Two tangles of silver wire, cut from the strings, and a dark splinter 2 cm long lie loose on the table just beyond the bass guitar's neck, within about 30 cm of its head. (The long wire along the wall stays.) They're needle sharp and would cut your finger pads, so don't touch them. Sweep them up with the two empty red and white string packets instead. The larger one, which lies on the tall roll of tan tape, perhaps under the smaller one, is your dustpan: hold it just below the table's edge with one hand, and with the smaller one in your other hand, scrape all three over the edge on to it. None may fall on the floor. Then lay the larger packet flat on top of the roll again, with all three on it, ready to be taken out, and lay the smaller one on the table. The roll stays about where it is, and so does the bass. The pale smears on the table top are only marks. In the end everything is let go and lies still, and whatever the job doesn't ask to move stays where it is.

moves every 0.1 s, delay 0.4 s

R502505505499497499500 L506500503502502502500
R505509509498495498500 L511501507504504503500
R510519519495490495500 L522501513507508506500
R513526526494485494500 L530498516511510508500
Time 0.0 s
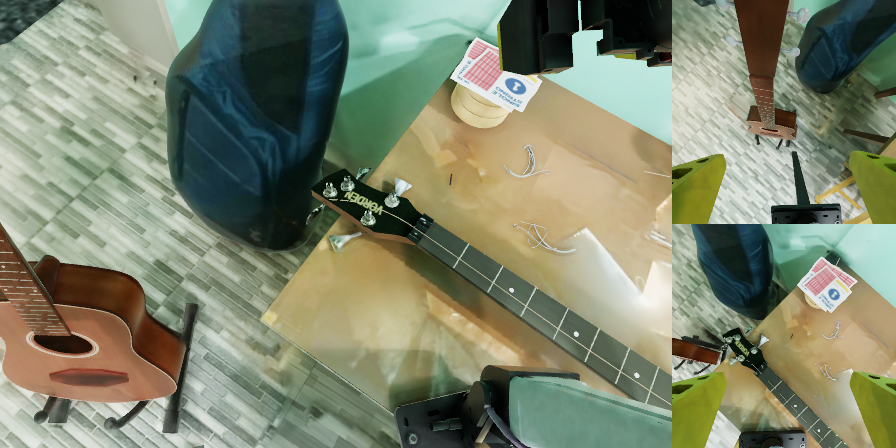C567 R553564317492588546598500518094 L418563288490588546598501518094

R511524525495485494500 L526495516512508508500
R510523527496483494500 L524493518513508509500
R510521527496481494500 L524493521514507510500
R510519525496482495500 L522495520513507509500
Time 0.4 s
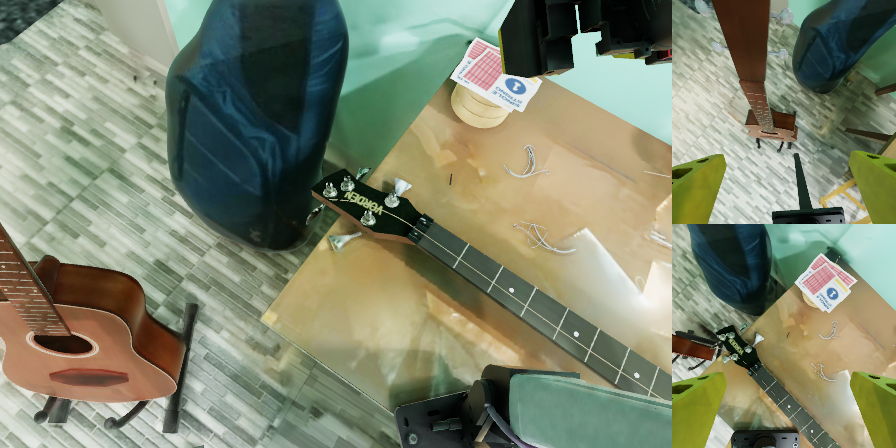C567 R556569321493591540597497524094 L425566292492587549600505509094

R512520528496482494500 L525495521514508509500
R512520529496481494500 L524493523516508510500
R511517526497482494500 L521492521515506509500
R513520527496482494500 L524493523516508509500
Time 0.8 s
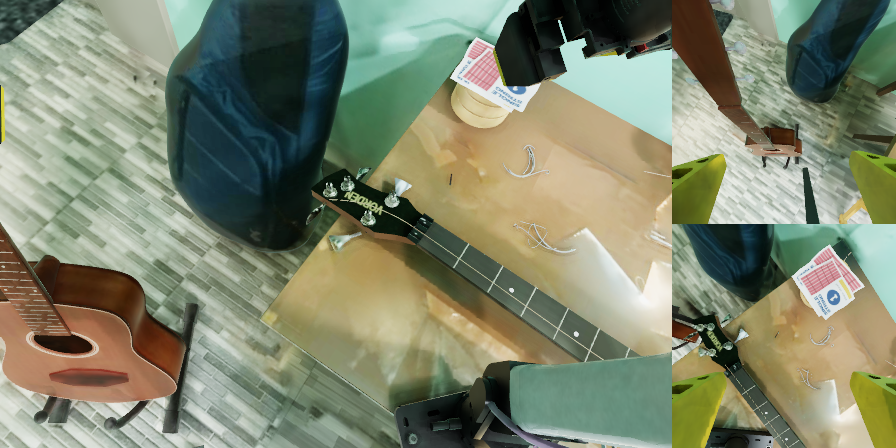C567 R561578329493595531592494538094 L436567297493581559599512495094

R515522526495482493500 L524492525517508510500
R514519524496483493500 L522493522516508509500
R516522524494483492500 L524493524516509510500
R516524524493482492500 L524493525517510510500
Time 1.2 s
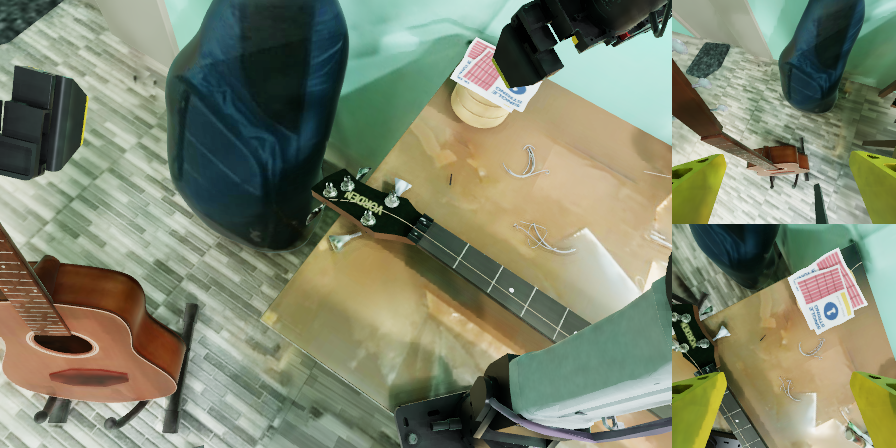C567 R564585336493596525585492552094 L444568301493575566597520487094

R516521522494484492500 L522493524516509509500
R515527518491485493500 L525496525516510509500
R514530514490486494500 L526497528517511510500
R512528513491488496500 L525499526516510510500
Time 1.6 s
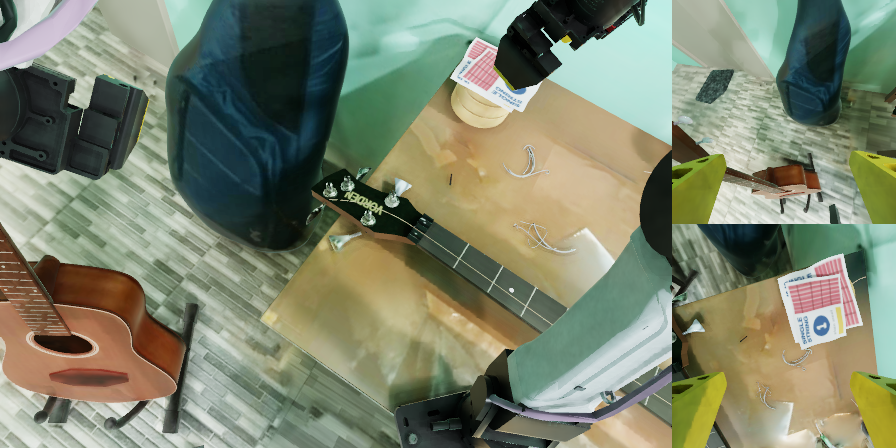C567 R568592345496598520575490565094 L452571307495567574593530479094

R511534508489491498500 L527502528516511510500
R509536504488494499500 L529501530518512510500
R506530501490497500500 L525498526516511508500
R504526498490498500500 L528498527516512509500
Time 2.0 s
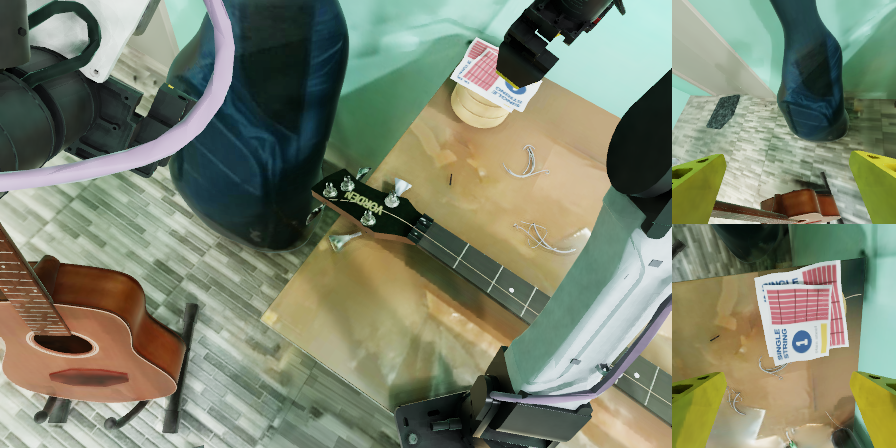C567 R572603355500599513563490577094 L462574314500556583586542471094

R503521497491499501500 L530497528518513509500
R503515497493499501500 L528496525516512508500
R502511494494499501500 L530500525516513509500
R502506492495499501500 L533498526517514509500
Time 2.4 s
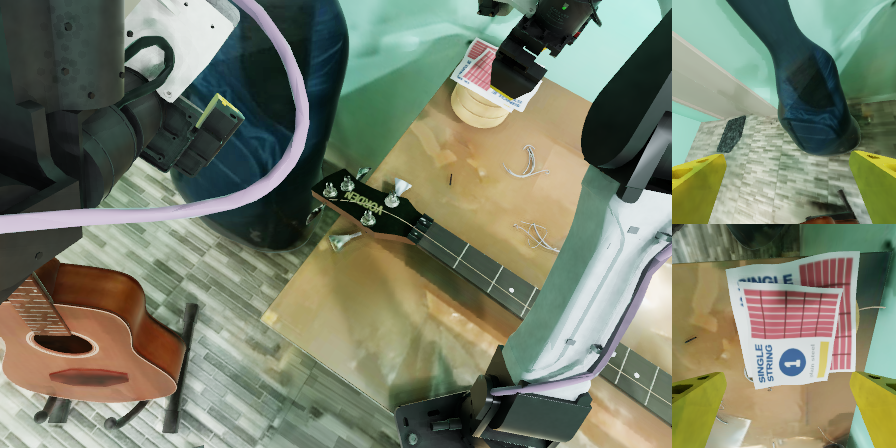C567 R574613358501600505560496580094 L470579320505548588578553466094

R501503492495500501500 L530496522516513507500
R501503492495500501500 L533500522516514507500
R500503492495500501500 L534499523517515508500
R500504492495500501500 L531497521516513507500
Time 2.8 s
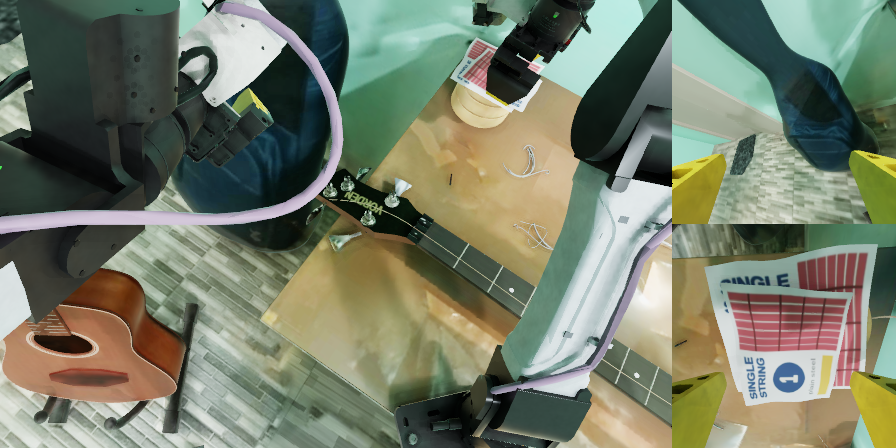C567 R575616359501600503559497580094 L477582327511540591569563464094

R500504493496500501500 L534500521516514508500
R500503495 L535497521517515508500
R500500497 L532495520516514506500
L531492519516513506500
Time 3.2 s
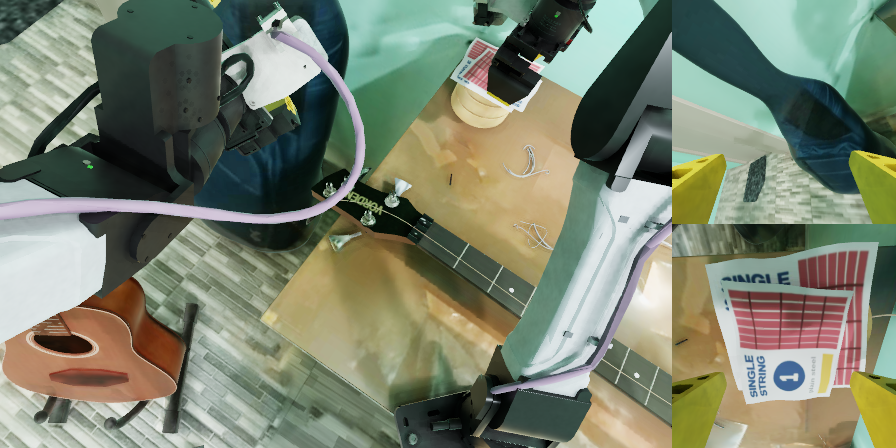C567 R575616359500600502559498580094 L485587334519532593558572463094

L528485518516512504500
L527481516516511503500
L523484514513510502500
L520487511511509502500
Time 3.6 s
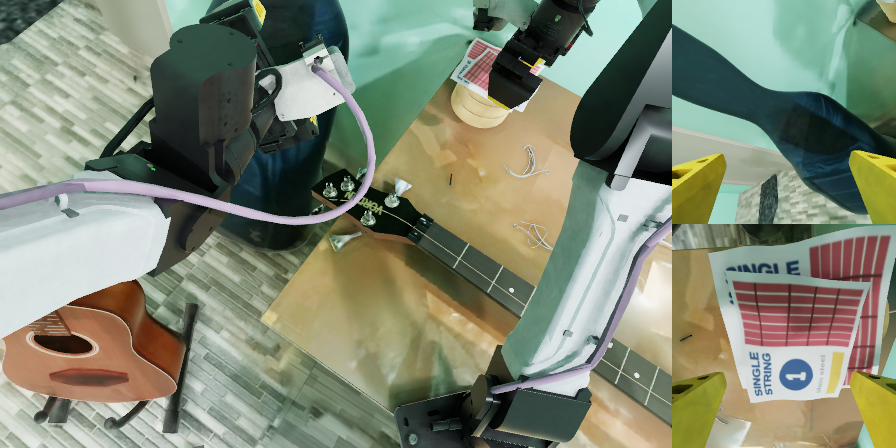C567 R575617357500600499560501580094 L493594339528527592546580462094

L517488508509507501500
L515489507508506501500
L514490507508505501500
L515491508507506501500
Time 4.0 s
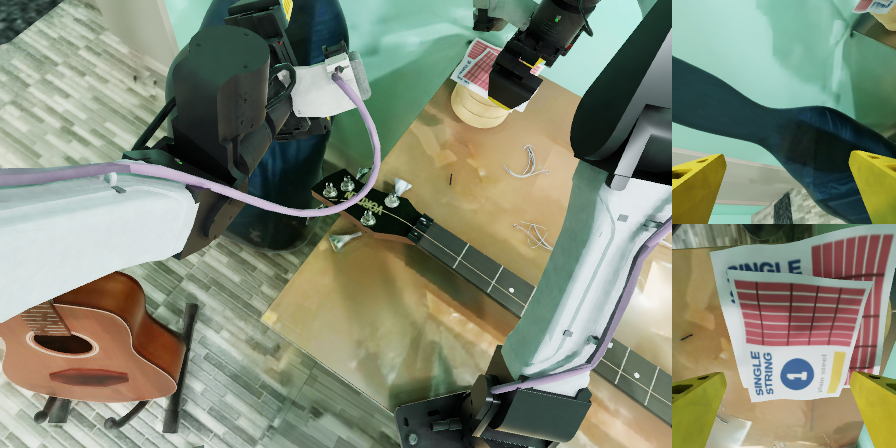C567 R575617357500600499559501580094 L500594344536519591539586467094

L515492508507506501500
L513492506506505501500
L510491504506504500500
L508491503505503499500
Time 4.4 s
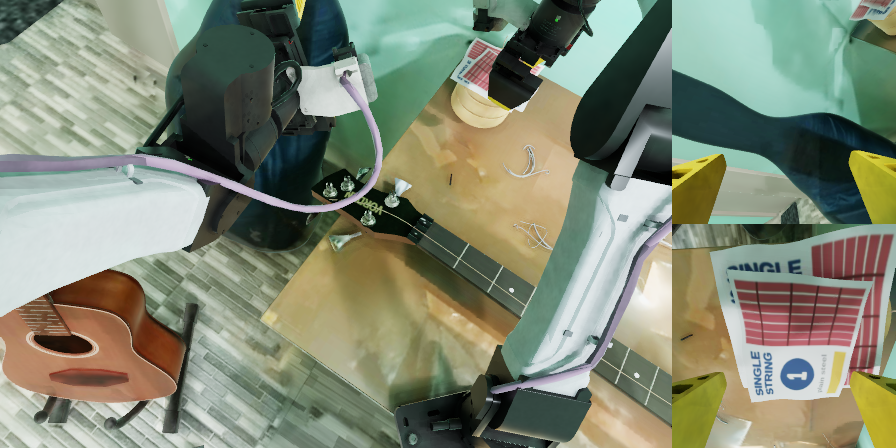C567 R575617357500600499559501580094 L502594345539517591536588469094

L508490503504502499500
L507492503504502499500
L507492503503502499500
L505494502503502499500
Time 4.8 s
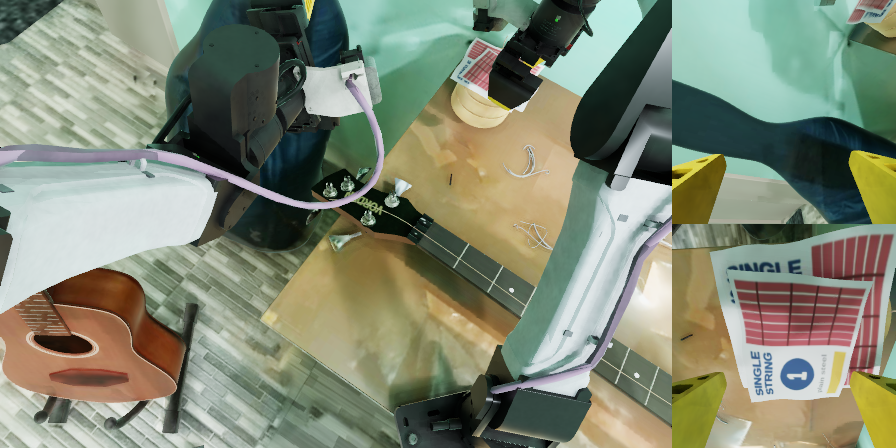C567 R575617357500600499559501580094 L503594346541515590533589470094

L503496501
L502498500
hold
hold
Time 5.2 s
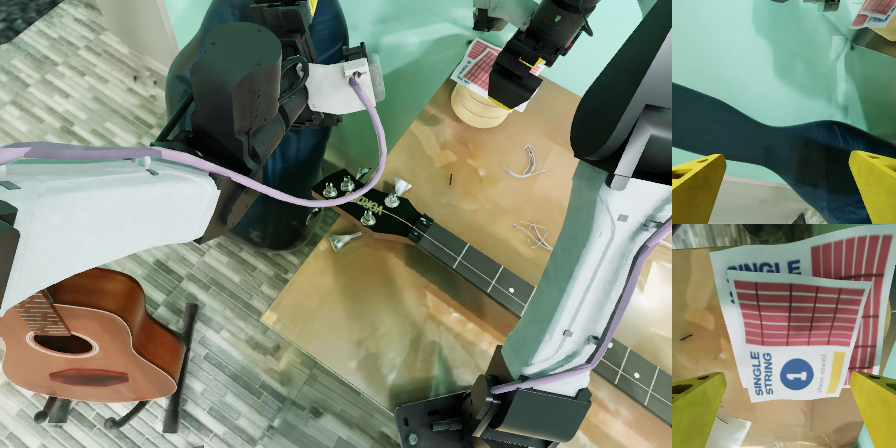C567 R575617357500600499559501580094 L505593347542513590533590471094

hold
hold
hold
R500500502500500500495
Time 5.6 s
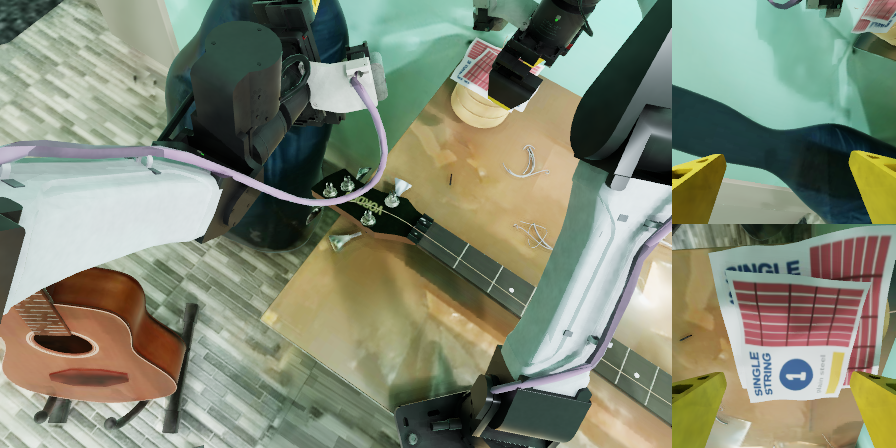C567 R575617357500600499559501580094 L505592347543511589534590472094

R500500504500501500495
R500502505
R500504506
R500508504
R500511502
R500511502
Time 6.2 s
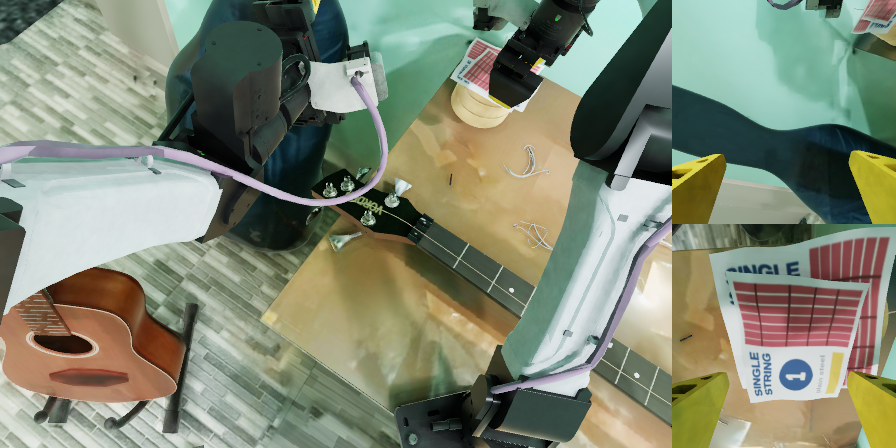C567 R575617357500600500559500580090 L505592347543511589534590472094

R500512502
R500513501
R500513501
R499510501
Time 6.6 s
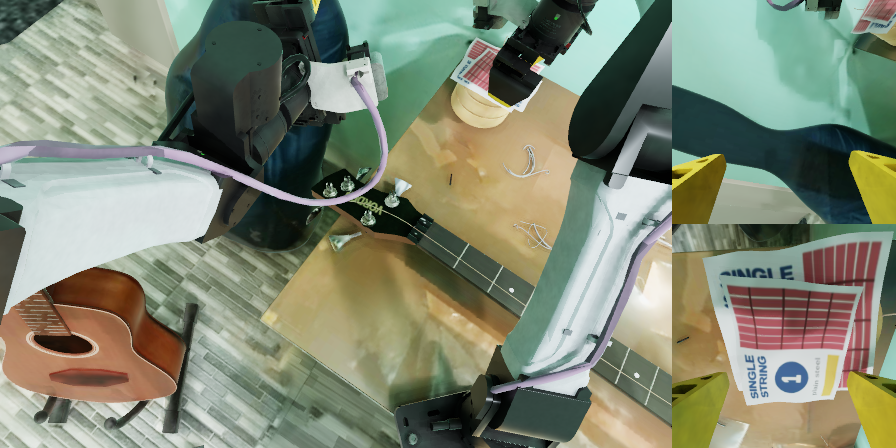C567 R576617358500600500559500580090 L505592347543511589534590472094

R500509501
R499508500
R499508500
R499508500
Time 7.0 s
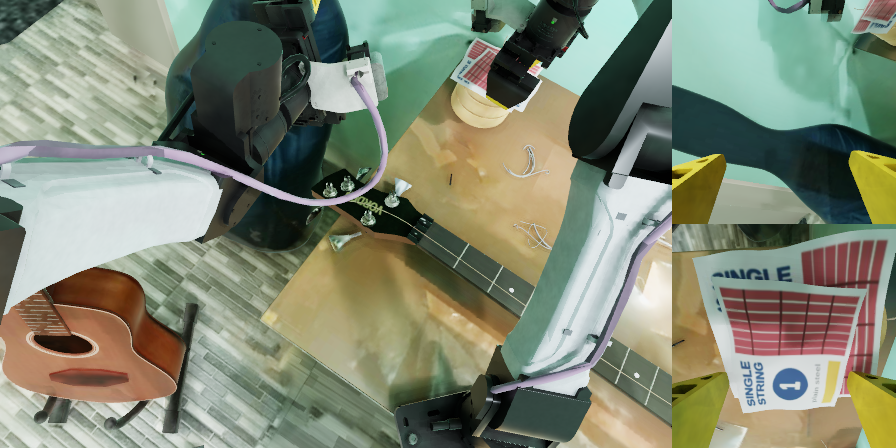C567 R576619359500600500559500580090 L505592347543511589534590472094

R500500500500500500500
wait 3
R500501500
R500502500
R500502500500500500495
R500502500500500500495
R500502500500500500492
R500502500500500500492
R500502499500500500492
R500502499499500500492
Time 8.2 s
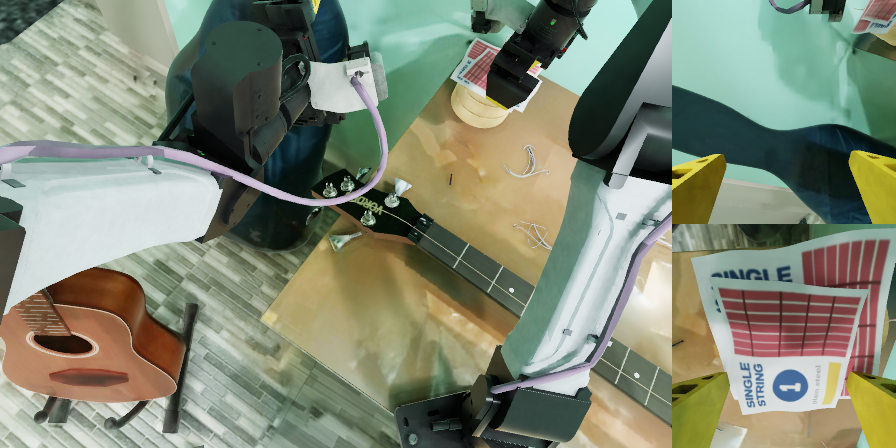C567 R575619359500600500559500580087 L505592347543511589534590472094

R500502499499500500492
R500502500500500500495
R501502500500500500495
R501494500500500500506 L506501497501502502495
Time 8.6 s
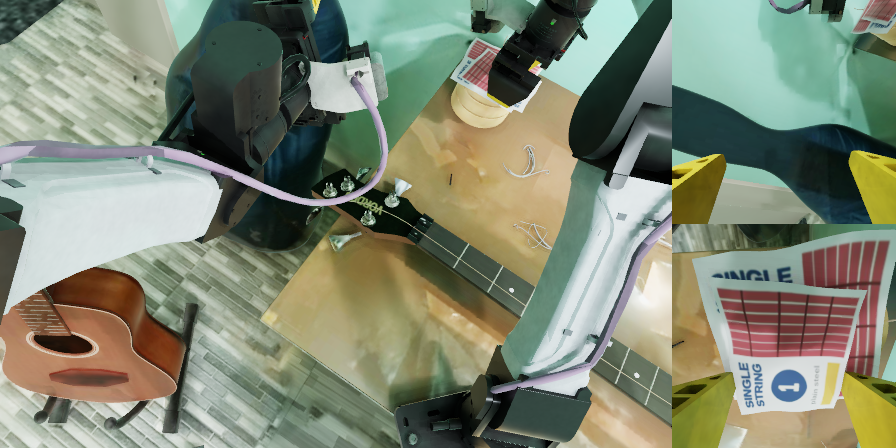C567 R575619359500600501559500580078 L505592347543511589534590472094

R500486499 L513501494503504503495
R500477498500504500500 L526503488506508506492
R499470496500508500500 L536503483510511508492
R499472494499510500500 L534502483510511508492
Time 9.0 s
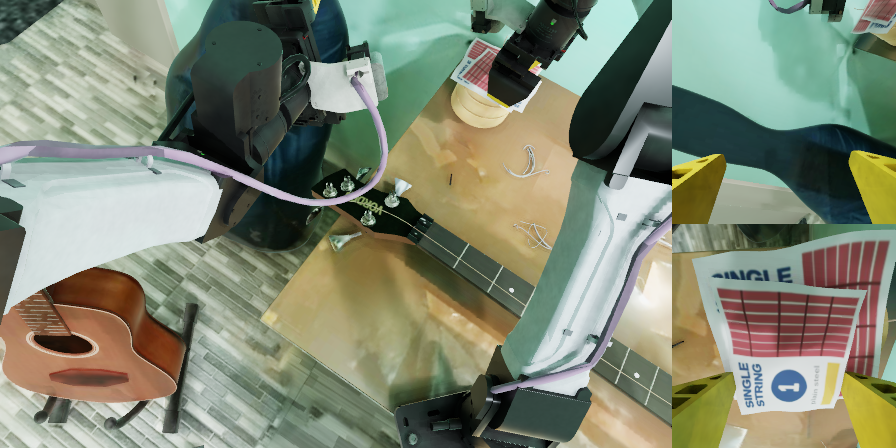C567 R575619359500600501559500580078 L505592347543511589534590472093

R497480490498514500500 L535500482512512508492
R496487487498517500500 L535498481513512509492
R496491487498517500500 L532498483513511508492
R496488487499519500500 L536499481513512509492
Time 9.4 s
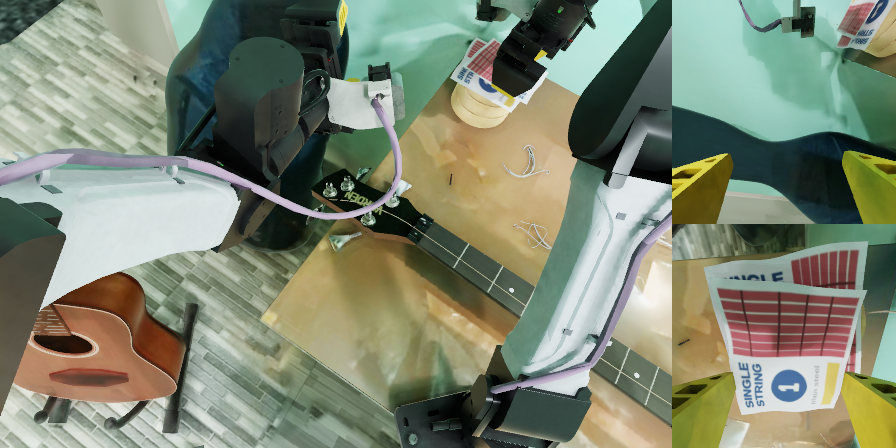C567 R576614359500600502562498578078 L513594344549511586526593474083

R497480491503520499500 L538498481514513509492
R497476493504519498500 L535495484514512508492
R497475493505519498500 L537495483513512507492
R497476494505520498500 L538496482513511507492
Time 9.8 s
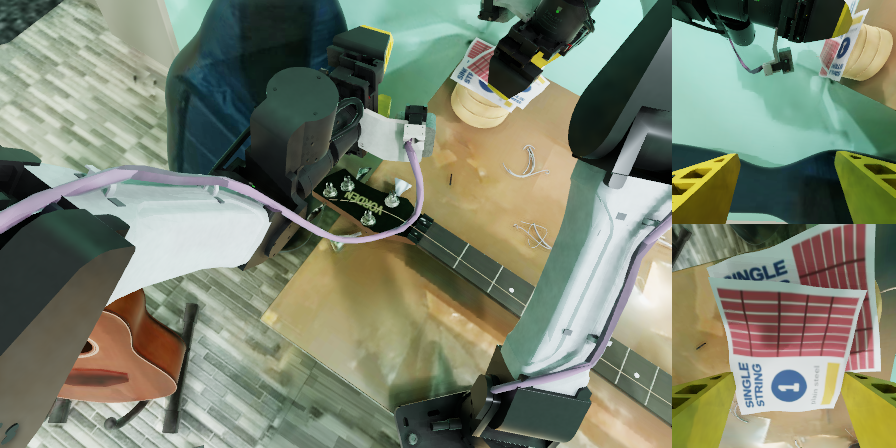C567 R575616355499600496574504567078 L526597337559508580514597481069

R497479493504519498500 L536497483512510507492
R496479494505520498500 L538500483509508505492
R495479493505522498500 L538502484507505503492
R496479495505518498500 L529501489505503502492
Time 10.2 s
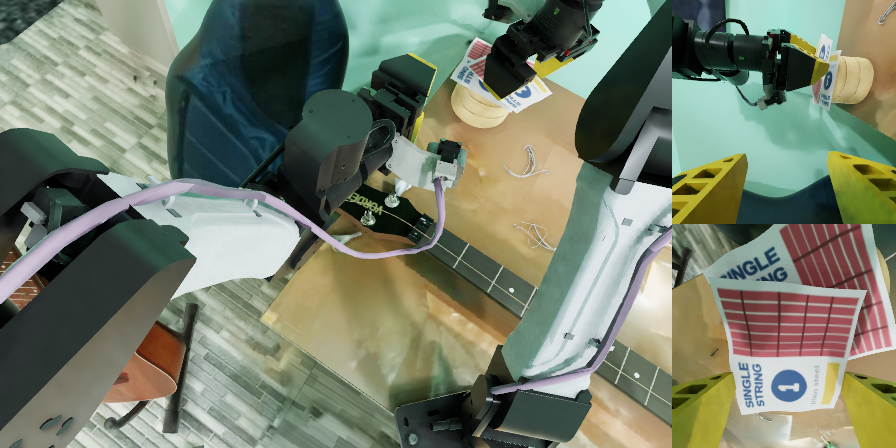C567 R574614353499600496584503554078 L536598333567505574505599489059

R495478495505520498500 L523502492503501501495
R494478494505522498500 L518501495
R493479491504525498500 L511500499
R493478491505527498500 L503501502501497500500
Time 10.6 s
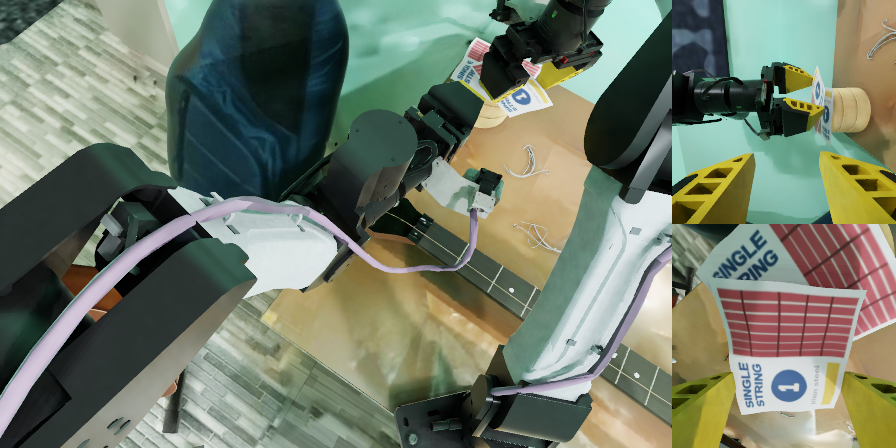C567 R574614350499600495593503537078 L549599327574503567499600496047

R494478492505527498500 L499502501
R494478491505528498500 L498501502
R494479491505528498500 L499501502
R493480491505528498500
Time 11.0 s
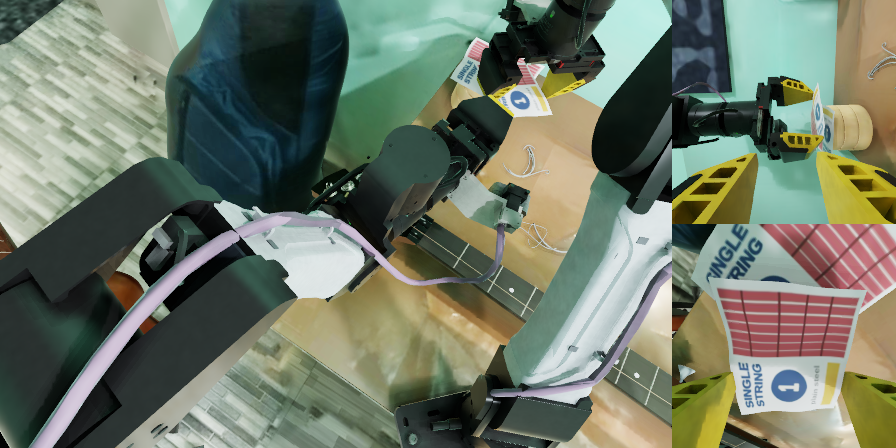C567 R572612347499600495599502513078 L555599324575502566499600498044

R493480491505528498500
R493480492505528498500
R494480492505529498500
R494480492505529498500
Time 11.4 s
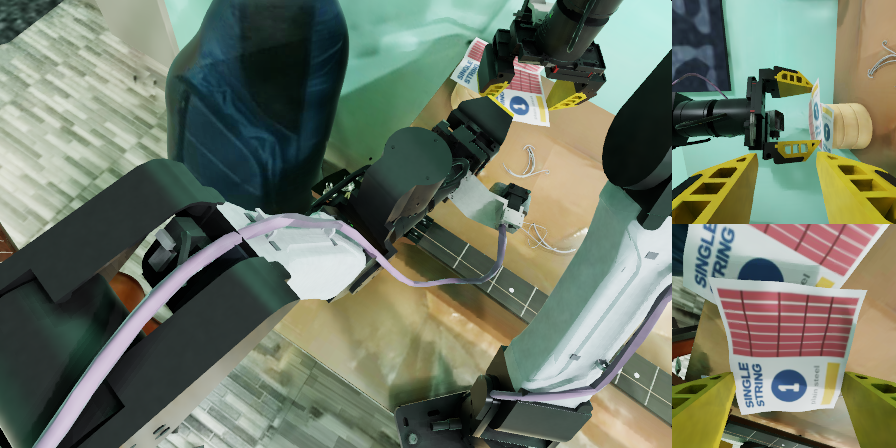C567 R571611343499600495599500487078 L555600325574502567498600498044

R494481491504528498500
R494481492504526498500
R496482495504521498500
R496483495504519498500
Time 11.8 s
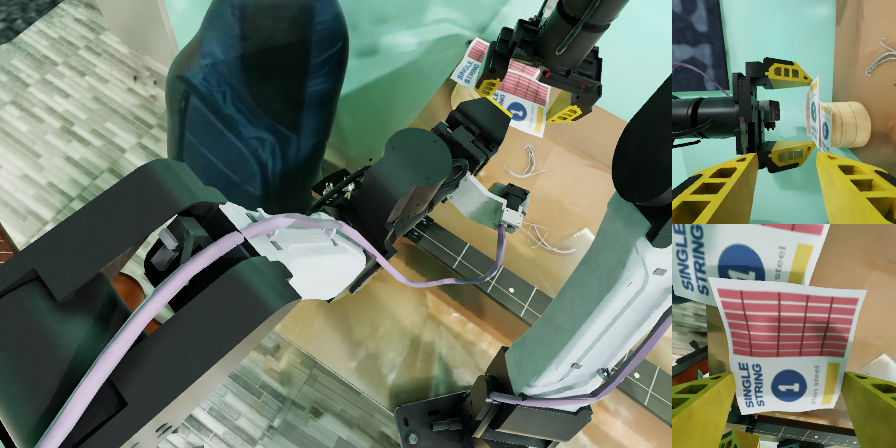C567 R570610340499600495593499464078 L555600325574503568498600498044

R496483494504519497500
R496483493504517497500
R496482495504515497500
R498483497505513498500
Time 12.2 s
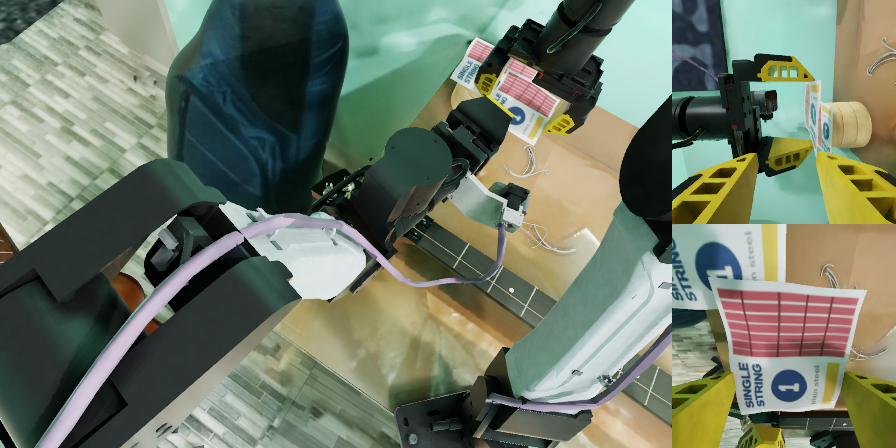C567 R568609337498600496581499441078 L555600325573502568498600498044

R499484498505509498500
R499485498504505498500
R500485500504503498500
R500485501504501498500
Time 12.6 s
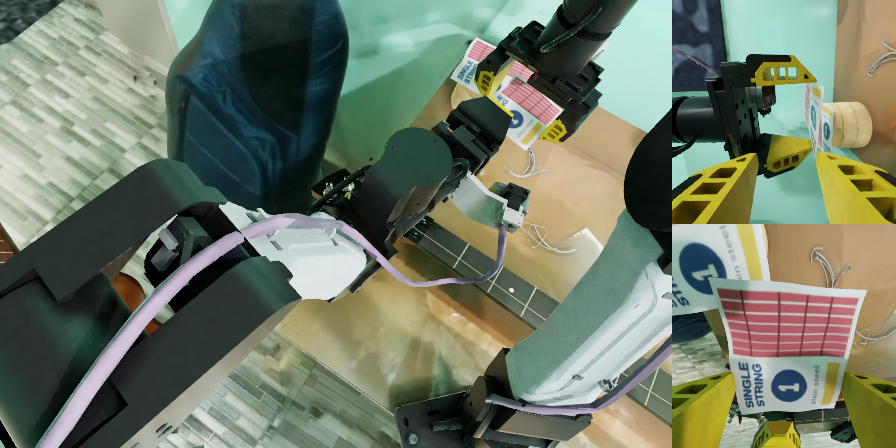C567 R567608335498600495572498430078 L555600325574502568498600498044

R500485501504501498500
R500485501504500498500
R500486501504500498500
R500489501503500498500
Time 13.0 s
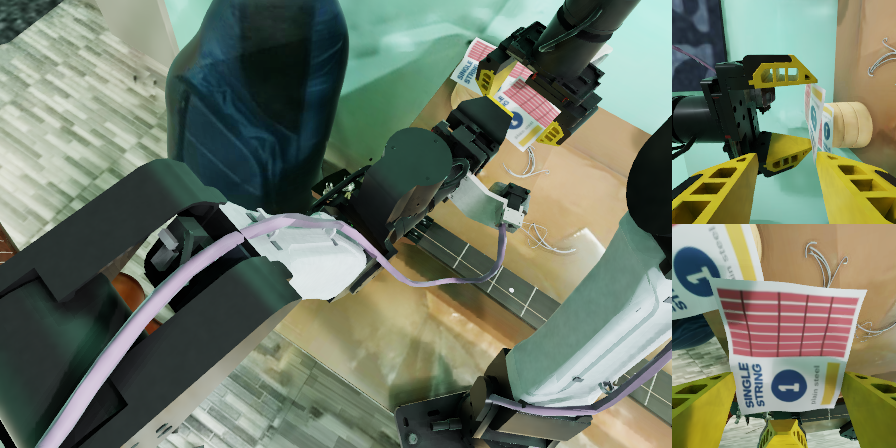C567 R567608334498600496568498426078 L555600325574502568498600499044

R501493501
R502497501
R502500500
R502501500
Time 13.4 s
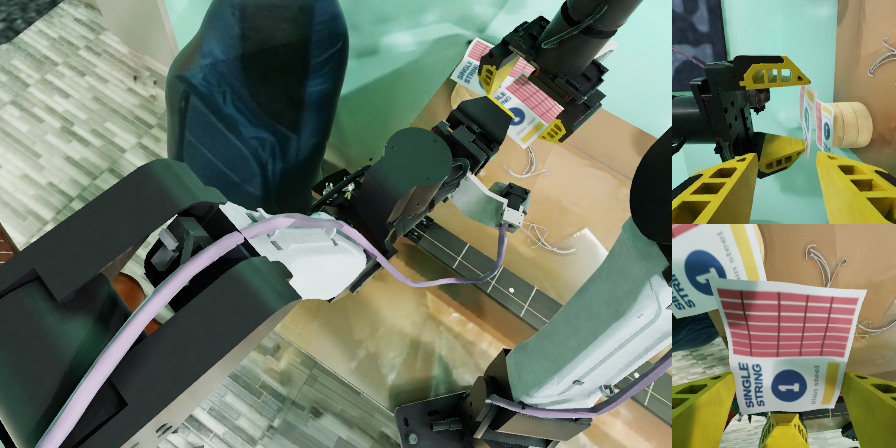C567 R567605334498600498567500426078 L555600325574502568498600499044

R502501500
hold
hold
hold
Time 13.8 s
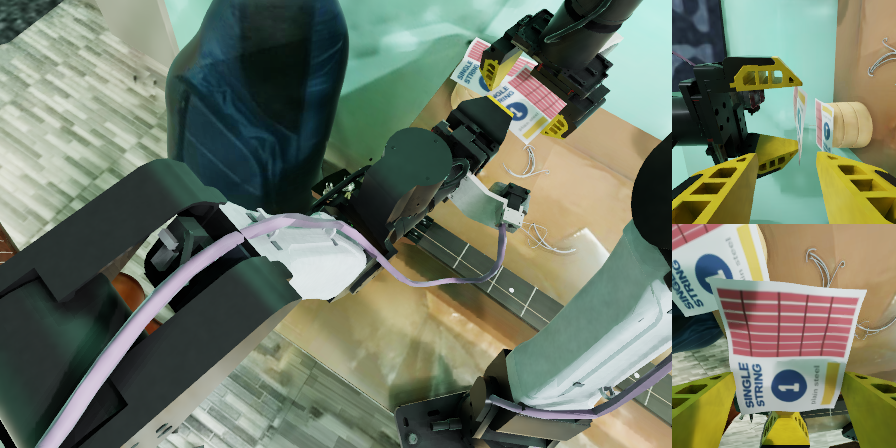C567 R567604335499600500567500426078 L555600325574502568498600499044

R500502500500500500490 L503504502
L507507505501501499500
L511511508
L513513510
L513509511501501500494
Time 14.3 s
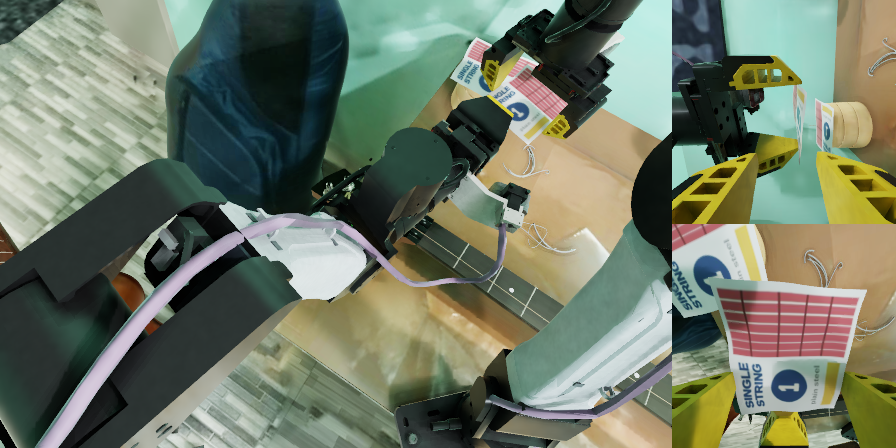C567 R567604335500600499567500426078 L555600325574502568499600499044

L513504511501501500494
L512501509500501500494
L510503508
L506506504
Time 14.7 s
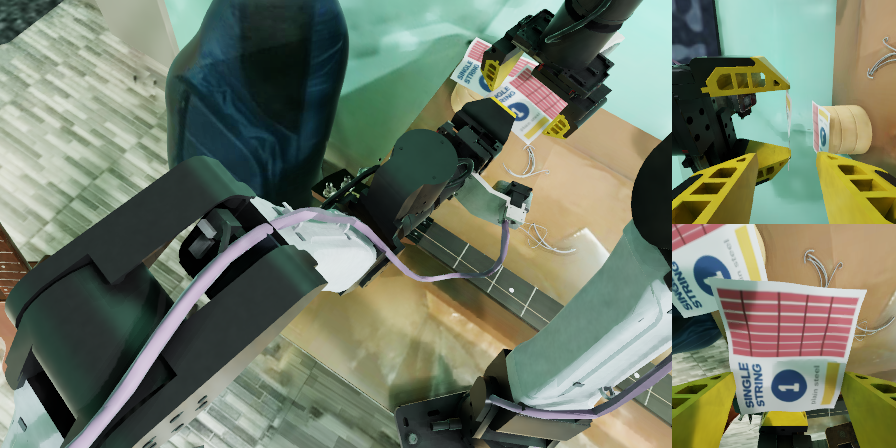C567 R567604335500600499567500426078 L559604329574501568499600499042

L503510502498501503500
L501511500497501503500
L501510500498501503500
L501508499498501502491
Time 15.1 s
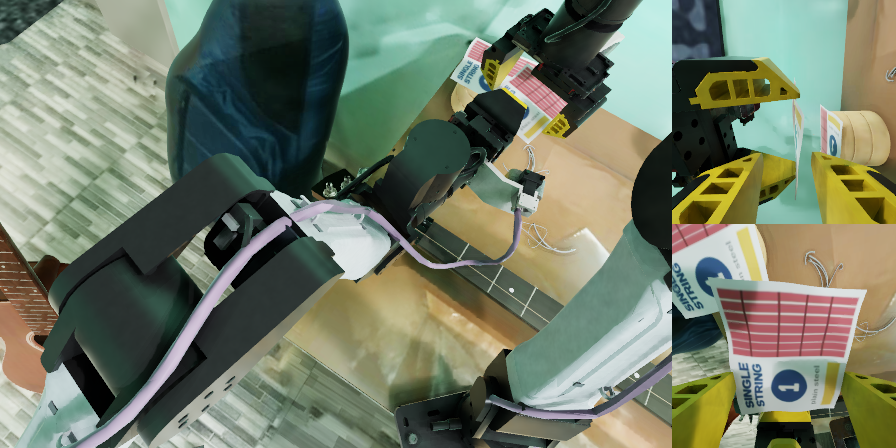C567 R567604335500600500567500426078 L562601332574497568502600502036

L501507499498501502491
L501507499498501502482
L500505499499501502482
L500503500499501501485
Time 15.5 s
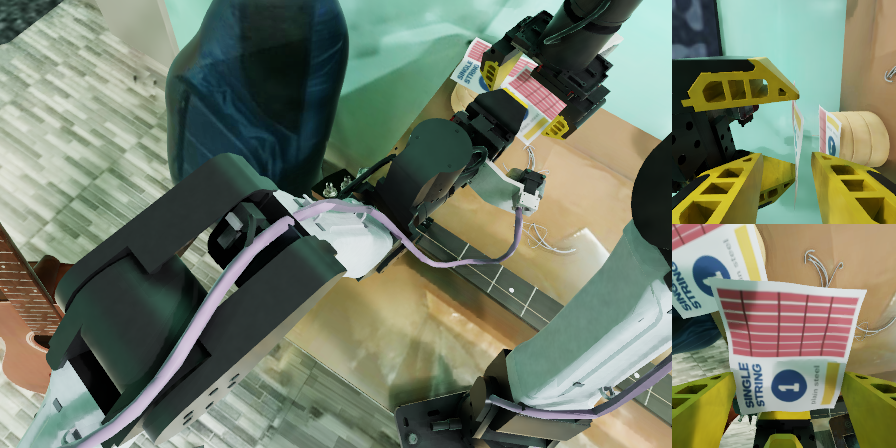C567 R567604335500600500567500426078 L562602332574498568501600501032

L500502500500500500489
L499501500500500500492
hold
hold
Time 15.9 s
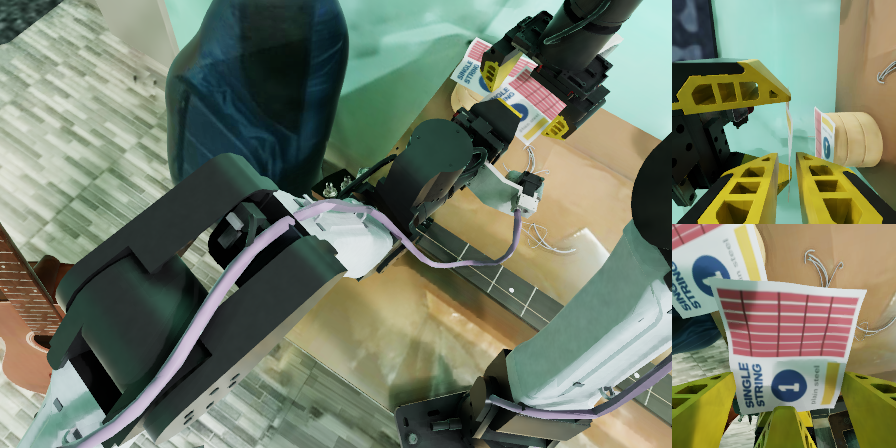C567 R567604335500600499567500426078 L563604332574500567500600500010

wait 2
R500499500500500500517
R500499500500500500517
R500499500500500500513
hold
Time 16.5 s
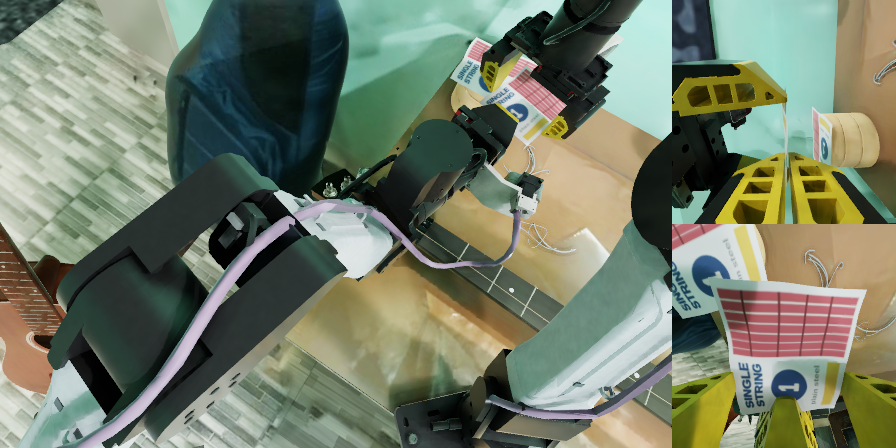C567 R567604335500600499567500426078 L563604332574501567499600499002

hold
hold
R503495503
R506490505
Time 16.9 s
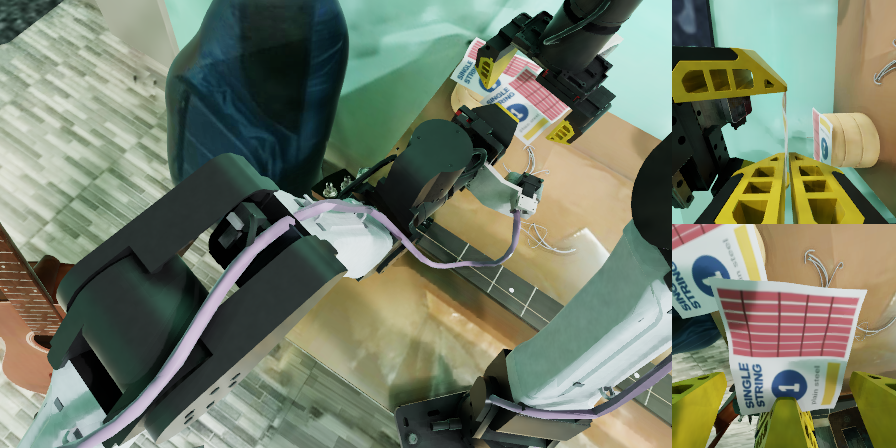C567 R567604335500600499567500426094 L563604332574501567499600500002

R509486508 L500501500483500485499
R510487510 L500501500466501470499
R509497505497501500500 L500501500452501458499
R506504501495501501500 L500501500444501451499
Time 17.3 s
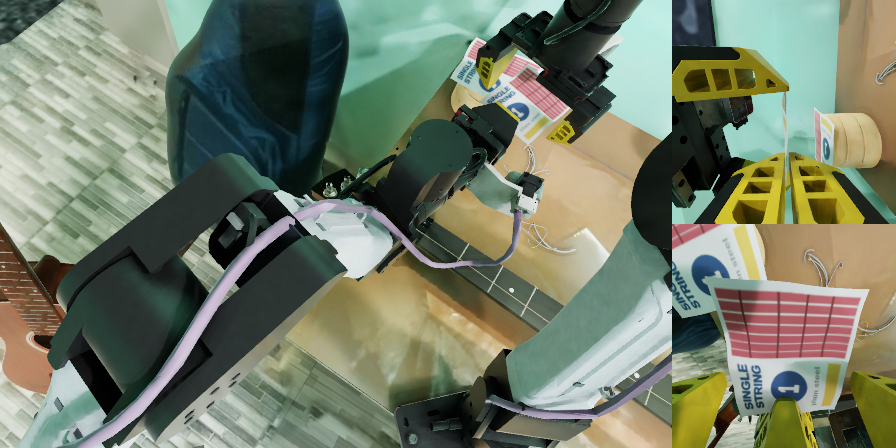C567 R567603335500600500567500426094 L563604332574500567500600500002

R504507498495500501500 L500501500440501447499
R504506499496500500500 L500501500438501445499
R504506501498500500491 L499501501437501445499
R504506502498500500491 L499501501437501445499
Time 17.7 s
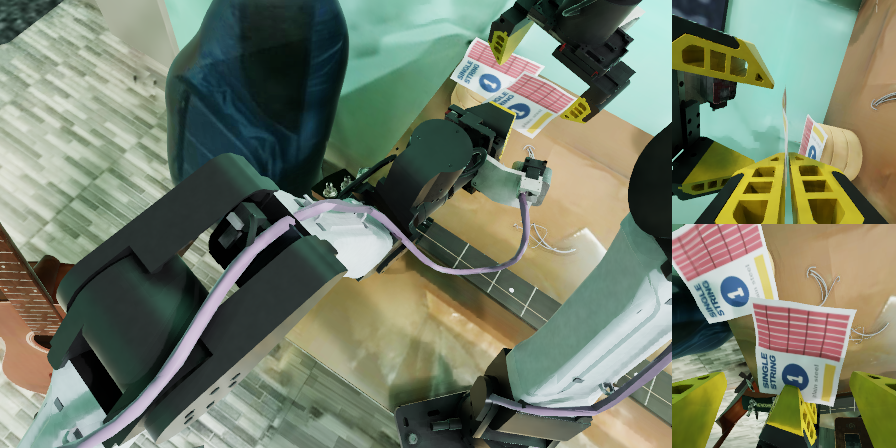C567 R569598338500600503567502426094 L563604331574500567524593473002

R504505502499500500482 L499501501454501459499
R502504502499500500482 L500501500471501474499
R501501501500499500482 L500500500484500487499
R500500501500499500482 L500501500491500493499
